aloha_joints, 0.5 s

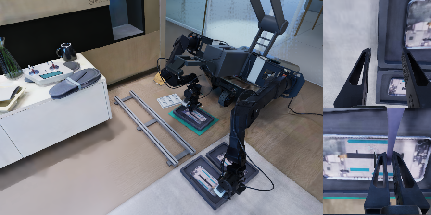R joints 50 130 -37 -86 -49 4, 131 -72 69, 19 1 -98, 2 -100 0, 7. L joints 23 105 -108 23 -22 10, 429 452 112, 1 0 -100, -6 -100 0, 34. Camera 964 611 1024, -48 -58 -66, -77 64 0
[0.400, 1.825, -1.881, 0.408, -0.385, 0.168, 0.33, 0.872, 2.271, -0.650, -1.493, -0.852, 0.063, 0.07]

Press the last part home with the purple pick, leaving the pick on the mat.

[0.400, 1.825, -1.881, 0.408, -0.385, 0.168, 0.34, 0.859, 2.344, -0.779, -1.461, -0.841, 0.039, 0.00]
